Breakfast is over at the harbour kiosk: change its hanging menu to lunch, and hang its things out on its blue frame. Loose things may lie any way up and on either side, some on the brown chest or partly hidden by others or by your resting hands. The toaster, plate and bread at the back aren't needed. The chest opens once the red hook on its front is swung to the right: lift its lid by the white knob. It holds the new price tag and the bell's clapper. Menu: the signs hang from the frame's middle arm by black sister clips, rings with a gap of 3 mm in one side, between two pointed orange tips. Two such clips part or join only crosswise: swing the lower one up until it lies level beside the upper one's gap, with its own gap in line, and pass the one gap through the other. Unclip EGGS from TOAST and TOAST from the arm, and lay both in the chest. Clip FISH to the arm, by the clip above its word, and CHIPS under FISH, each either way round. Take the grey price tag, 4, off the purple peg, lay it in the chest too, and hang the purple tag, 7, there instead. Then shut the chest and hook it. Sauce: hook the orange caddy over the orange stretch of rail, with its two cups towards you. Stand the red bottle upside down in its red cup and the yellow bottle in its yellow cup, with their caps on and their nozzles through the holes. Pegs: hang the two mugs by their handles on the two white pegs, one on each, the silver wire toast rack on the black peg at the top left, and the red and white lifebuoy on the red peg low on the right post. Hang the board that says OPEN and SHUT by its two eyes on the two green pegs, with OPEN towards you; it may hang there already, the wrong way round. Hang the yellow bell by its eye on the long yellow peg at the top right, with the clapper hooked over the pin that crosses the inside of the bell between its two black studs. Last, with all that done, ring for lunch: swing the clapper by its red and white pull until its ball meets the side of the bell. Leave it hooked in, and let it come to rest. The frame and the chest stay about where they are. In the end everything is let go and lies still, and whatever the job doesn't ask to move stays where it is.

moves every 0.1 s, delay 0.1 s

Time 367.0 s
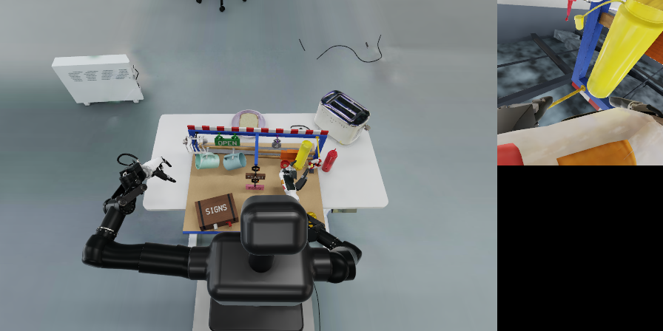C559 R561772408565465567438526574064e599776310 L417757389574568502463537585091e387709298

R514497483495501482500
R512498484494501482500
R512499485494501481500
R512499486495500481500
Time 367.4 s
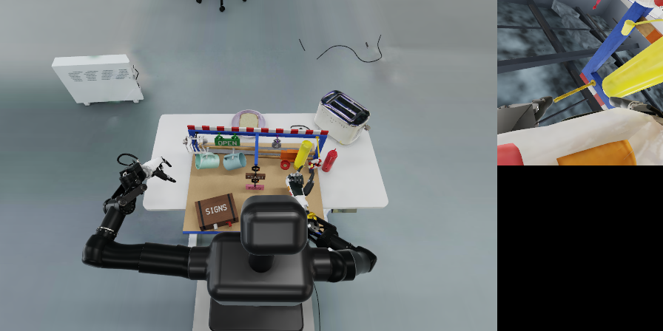C559 R568770400554451569452549573064e610769303 L417757389574568502463537585091e387709298

R513501487495500481500e518485482
R513502489495500481500e515487481
R514503490495501482500
R513503491495501481500
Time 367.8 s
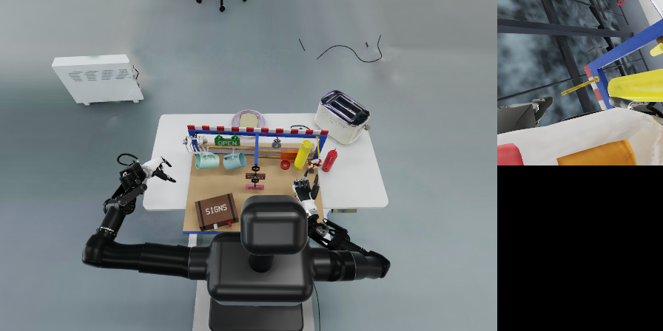C559 R572770397541443572466563570064e617763298 L417757389574568502463537585091e387709298

R513504492496500481500
R513505493496500481500e510486486
R513506494496500481500e508489484
R513507495496500482500
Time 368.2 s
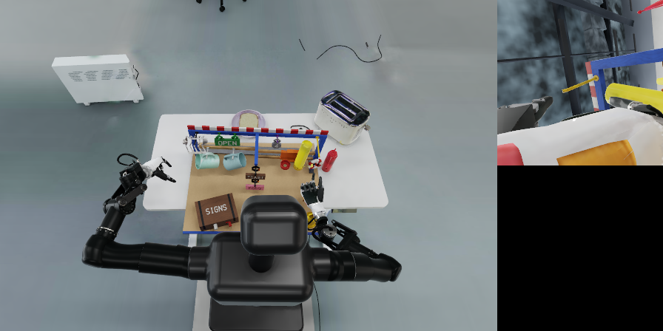C559 R578770394524437574485573566064e622756295 L417757389574568502463537585091e387709298

R513508496496500481500
R514508497497500480500
R514510498497500481500e504492491
R514512500497501481500e501497490
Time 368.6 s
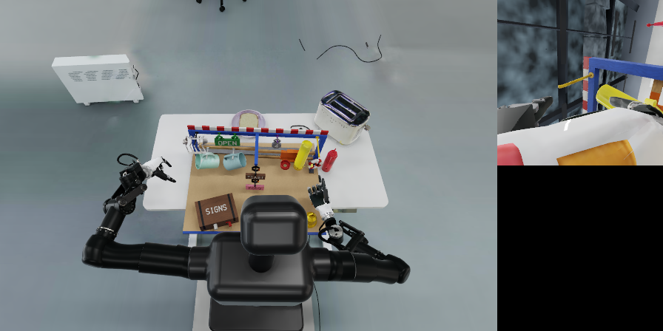C559 R583773393502436577509577564064e626750292 L417757389574568502463537585091e387709298

R515512500497501481500
R515512502497500481500
R515512504497501480500
R514512506498501480500e499502497
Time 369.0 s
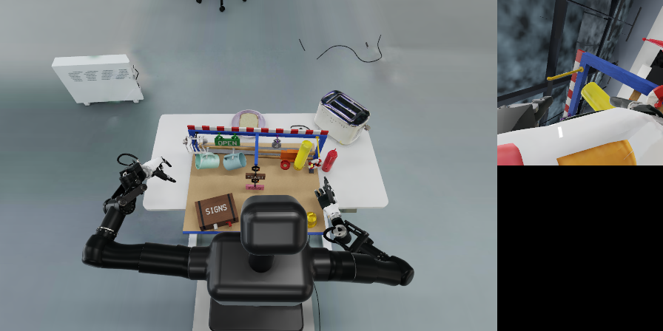C559 R589777394485441579531573561064e627748291 L417757389574568502463537585091e387709298

R514512506498500481500e498505496
R515515507497501482500
R514515508498501481500
R513514511499501480500
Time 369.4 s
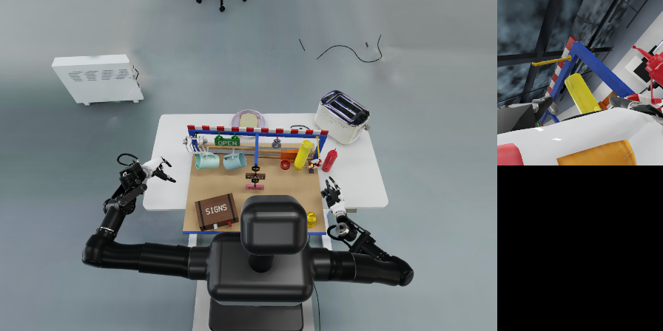C559 R593782397471447580548564560064e626748291 L417757389574568502463537585091e387709298

R514514512498501481500
R513514514498501481500
R513515516498501481500e495510509
R512515518498501481500e494512511
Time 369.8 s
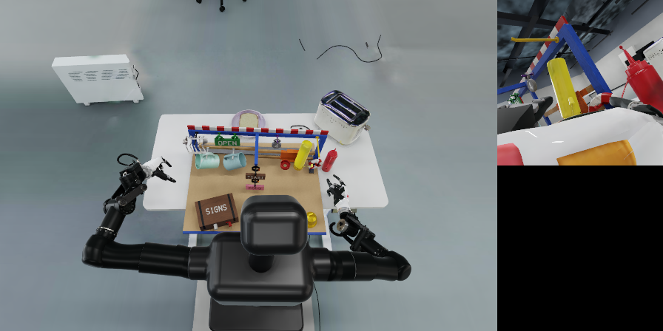C559 R598787402458460581565549558064e626749296 L417757389574568502463537585091e387709298

R513515519498501481500
R512515522498501481500
R512515524498501481500
R511515526498501482500
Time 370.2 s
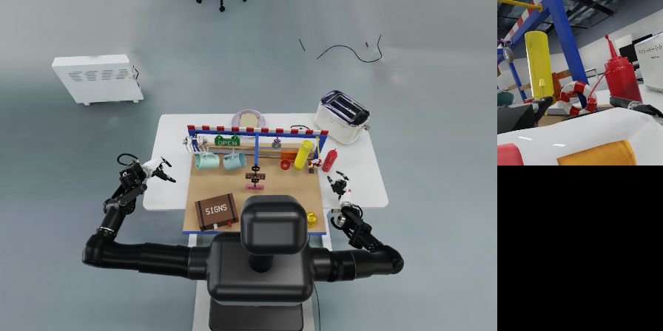C559 R604794411448477582578527556064e623753303 L417757389574568502463537585091e387709298

R511514526498501483500
R506509517499501489500
R505507514499501492500
R504509514499501491500
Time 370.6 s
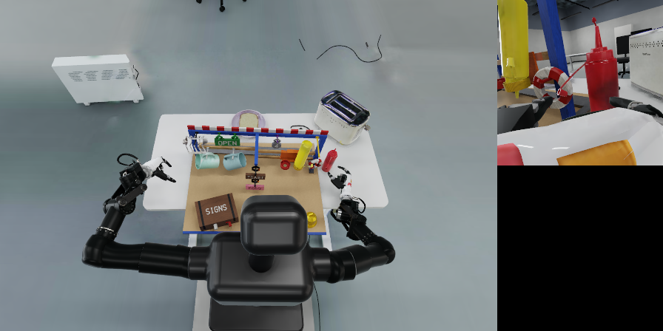C559 R607799420446489583582513555064e619755311 L417757389574568502463537585091e387709298

R505507514499501492500
R503506511499500494500
R502503507499500496500
R501503505499500497500
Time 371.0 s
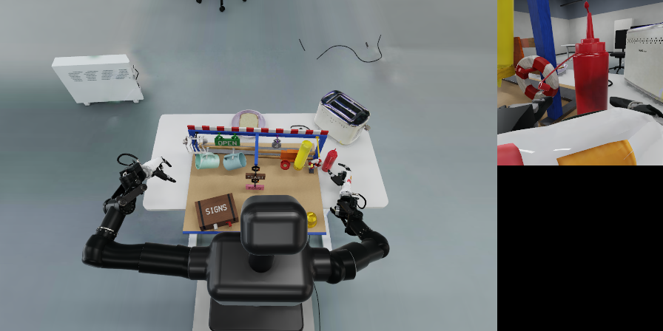C559 R608801424446495584583506555064e617756315 L417757389574568502463537585091e387709298

R502504506500500497500e494507502
R502504506499501496500e494508503
R502505505499501497500
R502505505499500497500
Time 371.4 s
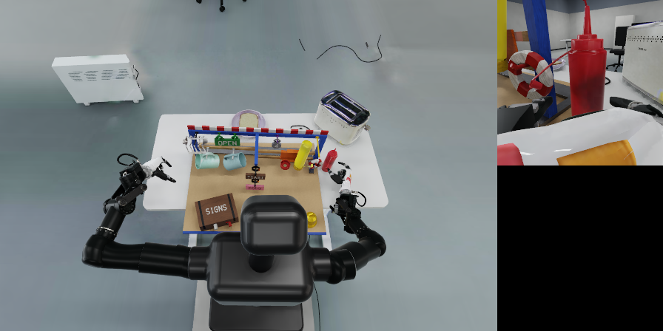C559 R609802426446498584584503554064e615758316 L417757389574568502463537585091e387709298

R501503505
R500502503
hold
hold
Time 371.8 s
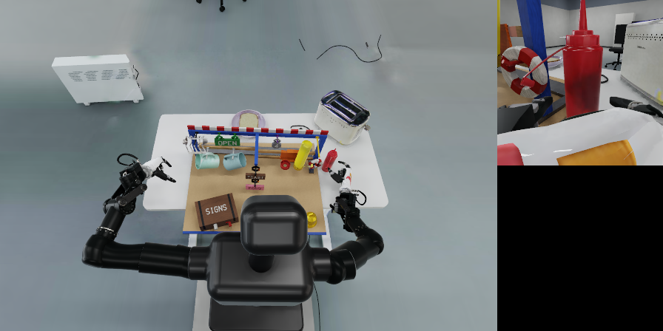C559 R609803428446499584584501554064e614758318 L417757389574568502463537585091e387709298

hold
R496501505500500499500
R493500510
R495499508
R496500507
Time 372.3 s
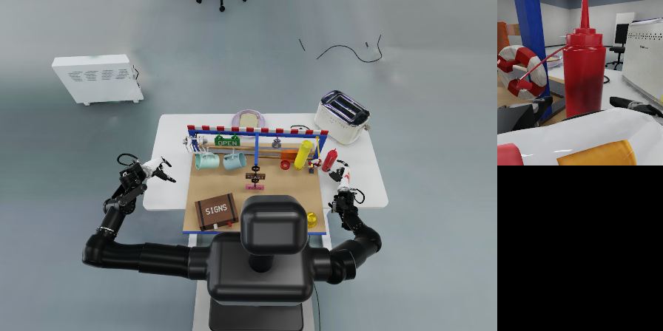C559 R607802431445500584584500555064e612759320 L417757389574568502463537585091e387709298

R496501508
R495500508
R497500505
R497500505
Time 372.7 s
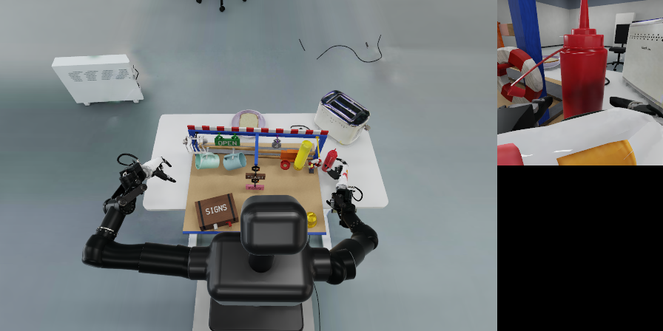C559 R606803433446500584584500554064e610759323 L417757389574568502463537585091e387709298

R496501506
R495500506
R496500505
R499500503e496505500
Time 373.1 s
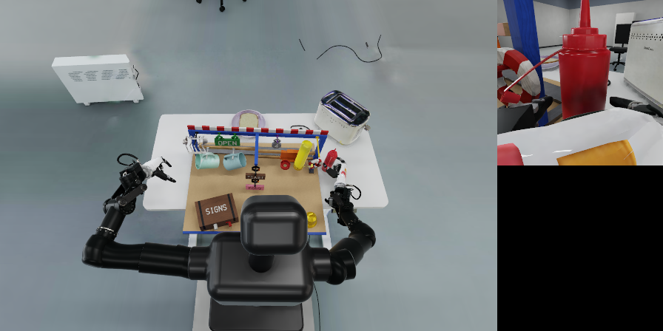C559 R604803435446500584584500554064e609760324 L417757389574568502463537585091e387709298

Re497505498
R501502498
R501502498
R500501499
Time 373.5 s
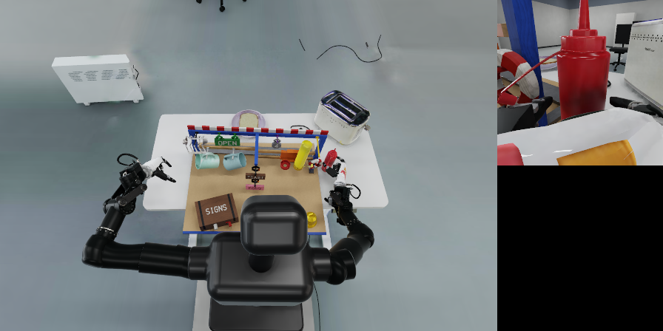C559 R604802436445500584584500555064e608761324 L417757389574568502463537585091e387709298

hold
hold
R501501500500501500460
R500501500500501500460
R499501500500500500460
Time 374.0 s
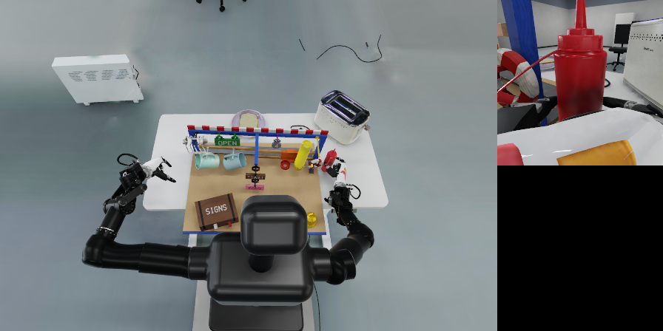C559 R604803436446500584584500554045e608761324 L417757389574568502463537585091e387709298

R500500500500500500460
R500500500500500500460
R500501500500500500460
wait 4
R500491500
R500482499
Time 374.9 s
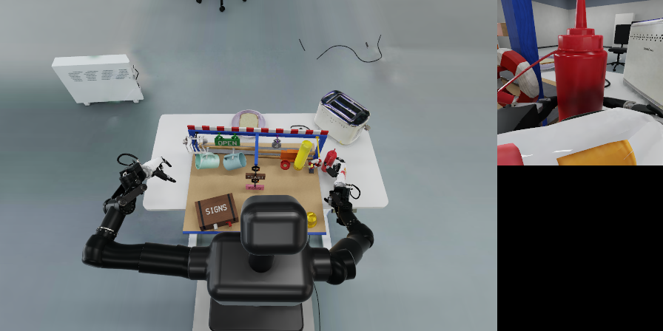C559 R604802436446500584584501554045e609760324 L417757389574568502463537585091e387709298

R500479500
R500482501
R499488501
R499493501
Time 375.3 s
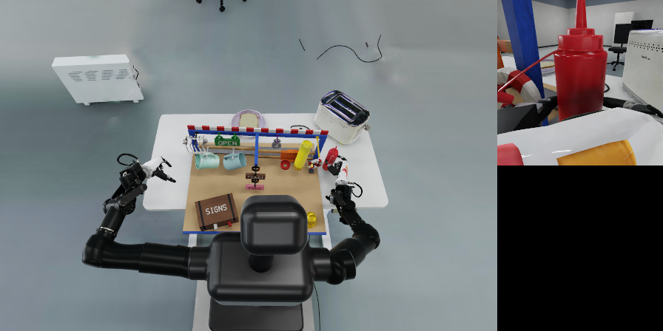C559 R604796435446500584584501554045e612758322 L417757389574568502463537585091e387709298

R499497501
R500497501
R500497501
R500497501
R499497501
hold
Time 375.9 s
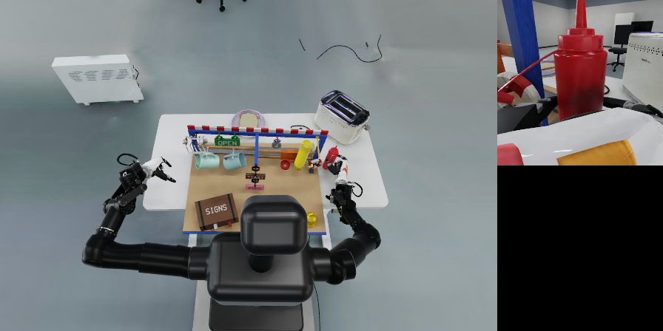C559 R604795435446500584584500554045e612757322 L417757389574568502463537585091e387709298

hold
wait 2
R501500490498500506490
R501499479497500511490
R500500471496500515490
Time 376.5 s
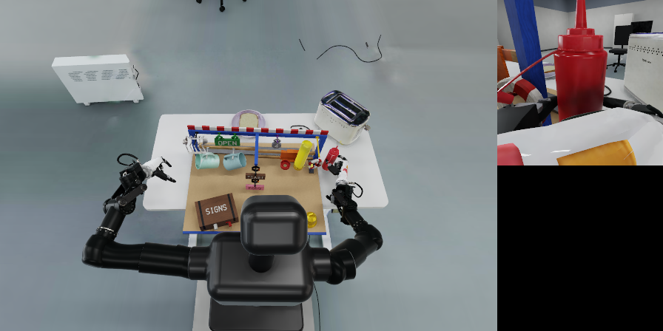C559 R604795433446498584584506554045e614756320 L417757389574568502463537585091e387709298

R497499469495499517490
R495497470495499518490
R494496472496499519490
R491495475496499519490e508499474
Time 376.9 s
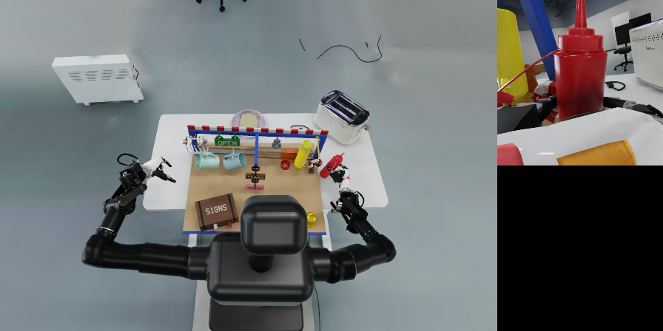C559 R603793421447490584579531553045e621753310 L417757389574568502463537585091e387709298

R490494477496499518490e506500476
R489493479497499519490
R489493480497499519490
R487492482498499519490
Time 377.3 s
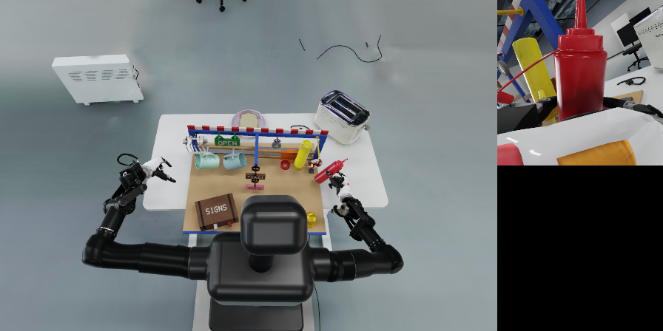C559 R598790412451478584564557552045e624752300 L417757389574568502463537585091e387709298

R487491483498499519490
R486491485498499519490
R486490486498499518490
R486489487498499518490
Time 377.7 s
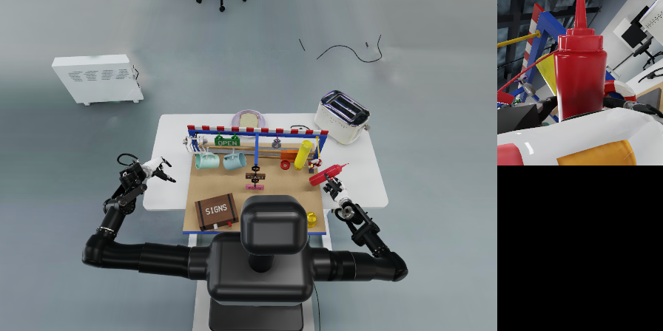C559 R593786406457469585547572550045e625751294 L417757389574568502463537585091e387709298

R486488488498499519490
R486488490499499519490
R486489491499500519490
R485489492498500519490
